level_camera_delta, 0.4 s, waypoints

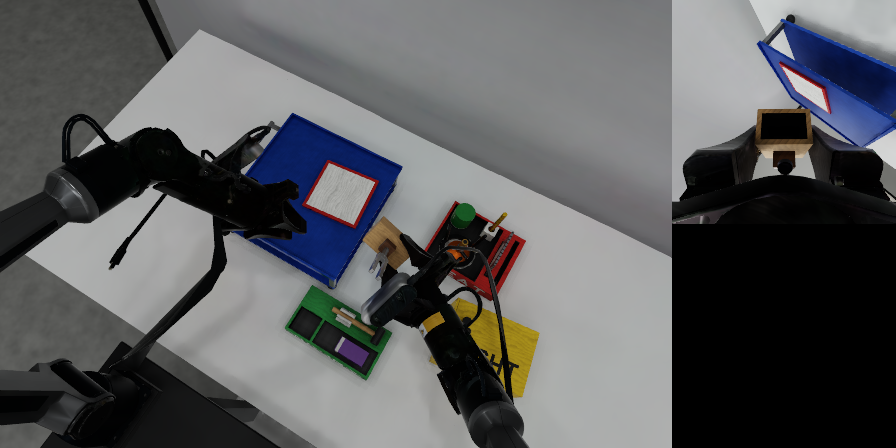R 98 646 229, -32 30 90, -61 66 -44, 44. L -62 570 240, 64 77 -5, -77 63 -11, 21. Camera 835, 0 92 39, 100 0 0

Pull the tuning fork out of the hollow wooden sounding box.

R522499484510482513456 L638525468444493481501
